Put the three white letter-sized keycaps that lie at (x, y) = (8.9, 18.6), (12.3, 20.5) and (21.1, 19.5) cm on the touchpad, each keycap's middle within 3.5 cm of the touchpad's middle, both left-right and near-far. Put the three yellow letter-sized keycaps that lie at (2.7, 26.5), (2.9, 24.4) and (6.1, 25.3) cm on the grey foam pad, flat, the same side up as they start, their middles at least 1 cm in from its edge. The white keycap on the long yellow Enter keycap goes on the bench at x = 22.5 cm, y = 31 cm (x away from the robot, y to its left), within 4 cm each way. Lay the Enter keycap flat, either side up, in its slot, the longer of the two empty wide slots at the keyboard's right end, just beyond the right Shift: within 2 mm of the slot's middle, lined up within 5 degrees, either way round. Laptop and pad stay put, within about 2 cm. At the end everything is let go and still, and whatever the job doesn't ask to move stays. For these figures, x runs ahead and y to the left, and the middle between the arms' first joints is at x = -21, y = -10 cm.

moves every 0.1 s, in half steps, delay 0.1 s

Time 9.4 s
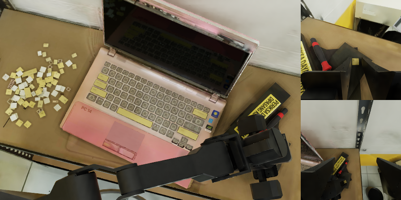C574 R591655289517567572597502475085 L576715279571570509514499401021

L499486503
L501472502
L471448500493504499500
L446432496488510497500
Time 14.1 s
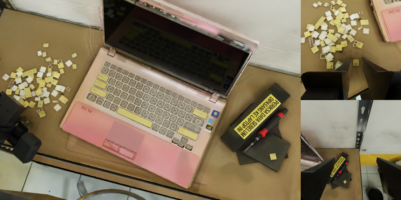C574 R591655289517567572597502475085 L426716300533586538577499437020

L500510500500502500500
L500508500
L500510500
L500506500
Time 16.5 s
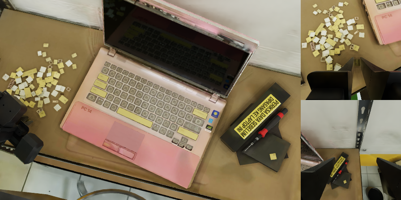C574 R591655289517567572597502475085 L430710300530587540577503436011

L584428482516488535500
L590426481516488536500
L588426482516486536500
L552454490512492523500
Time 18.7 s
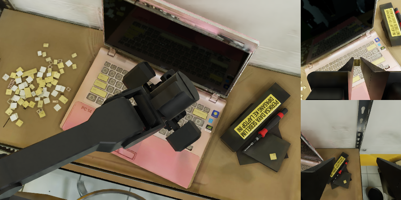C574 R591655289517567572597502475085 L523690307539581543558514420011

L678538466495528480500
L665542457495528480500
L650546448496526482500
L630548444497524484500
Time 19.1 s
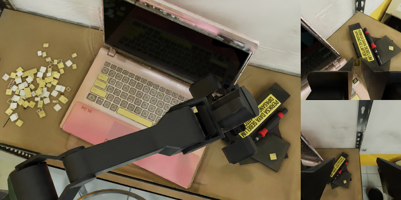C574 R591655289517567572597502475085 L556699298557576531543505410011

L611548444496522486500
L591544448497520488500
L572538455498516490500
L551528466499512492500
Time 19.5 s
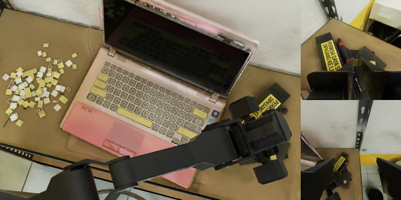C574 R591655289517567572597502475085 L575709288567572521530500405011

L528516479498508496500
L508506494
hold
hold
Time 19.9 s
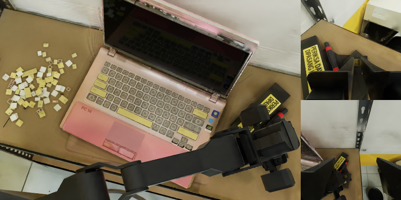C574 R591655289517567572597502475085 L579712285568571518527499404011

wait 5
L500512500
L500520500
L500520500
L500516500
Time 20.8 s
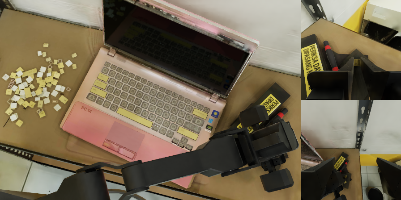C574 R591655289517567572597502475085 L579714285569570518527499404011

L500506500500500500509
L500504500500500500509
L498504501500500500505
hold
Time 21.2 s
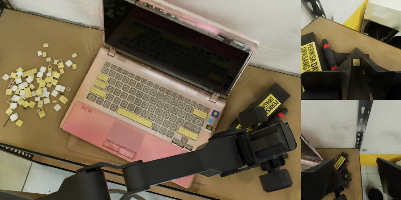C574 R591655289517567572597502475085 L579715285569570518527499404019

L500486500
L500470500
L467448480491486495500
L435432457484472490500
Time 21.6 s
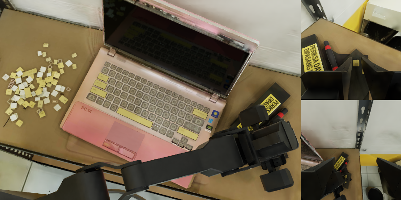C574 R591655289517567572597502475085 L577711285568571518528498404019

L450458468488478492500
L484486488497494497500
L498504505
hold
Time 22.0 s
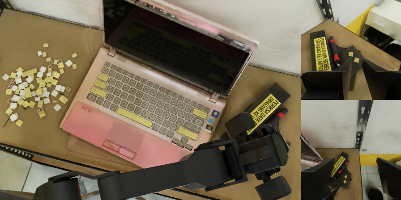C574 R591655289517567572597502475085 L571703281569569523539492408019

hold
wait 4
L492500510498496501500
L467502539495484502500
L429504580488466508500
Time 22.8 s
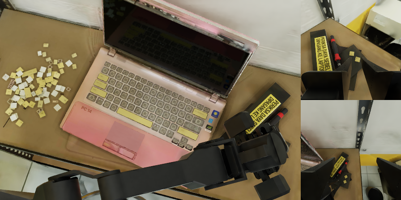C574 R591655289517567572597502475085 L568704282568570524541491409019

L385510615481450511500
L346510635477436512500
L308514639475422513500
L273516628474412511500
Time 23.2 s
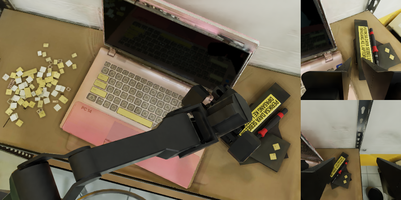C574 R591655289517567572597502475085 L539705308548579539576485437019

L243520607474406511500
L226524577476402511500
L220522540477398508500
L225526503482398508500
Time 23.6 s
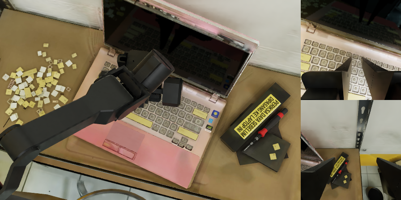C574 R591655289517567572597502475085 L493707323516587546599486493019

L241526470484402507500
L265526441486410508500
L299526424491418509500
L336524418493428508500
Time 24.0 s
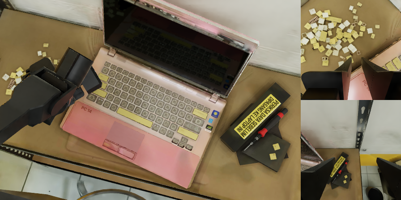C574 R591655289517567572597502475085 L443711315482592536582494557019

L373520423494440507500
L410514435496456506500
L450508461498474505500
L480504485501490502500
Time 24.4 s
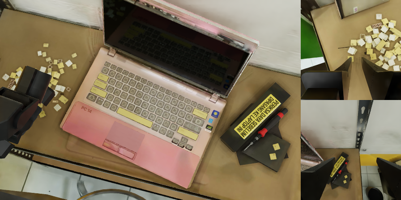C574 R591655289517567572597502475085 L421714301466591523555500584019

L496502495
hold
hold
hold
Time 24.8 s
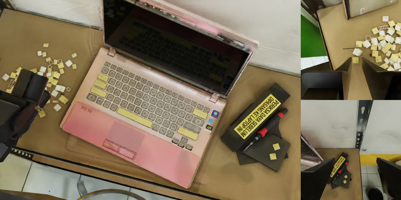C574 R591655289517567572597502475085 L419714300465591522553500585019

L498502501
L497506499
L498510501500502500500
L498510501
L498508501
L500510500
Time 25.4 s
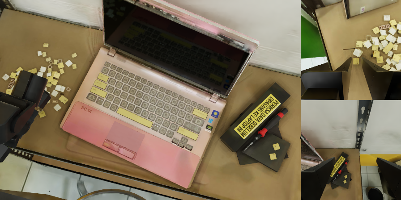C574 R591655289517567572597502475085 L419716300465591523554500584019

L500510500
L499508503
L500508500
L500508500
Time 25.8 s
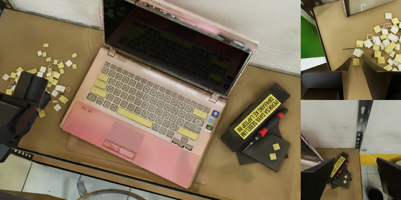C574 R591655289517567572597502475085 L419718300465591523554500584019

L499508498
L500504500
L500500500
hold
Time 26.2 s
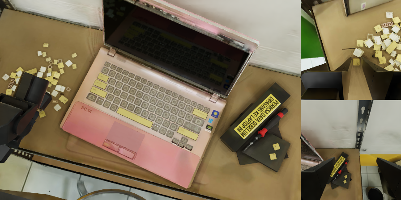C574 R591655289517567572597502475085 L419718300465591523554500584020

hold
hold
L500502500500500500490
L500500500500500500490
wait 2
L500486500
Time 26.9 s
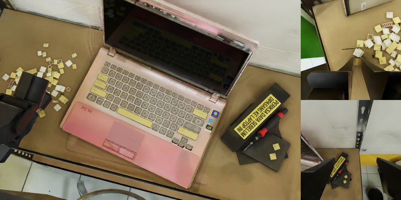C574 R591655289517567572597502475085 L419718300464591523554500584011

L500470500
L539448504491512504500
L579434504479522512500
L558454502484516509500
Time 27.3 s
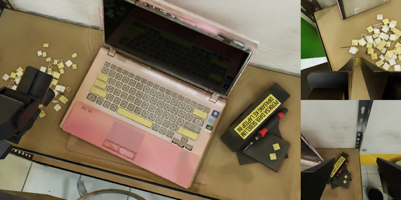C574 R591655289517567572597502475085 L424711301464591521558504581011

L517486499495504504500
hold
hold
hold
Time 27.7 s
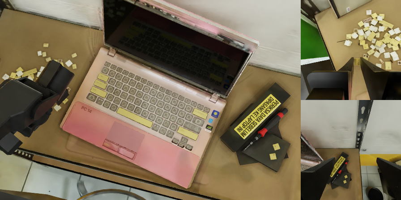C574 R591655289517567572597502475085 L429707301462591518561510578011

hold
L507498506500504500500
L529496520499514498500
L561492538500530496500
L596490553501544493500
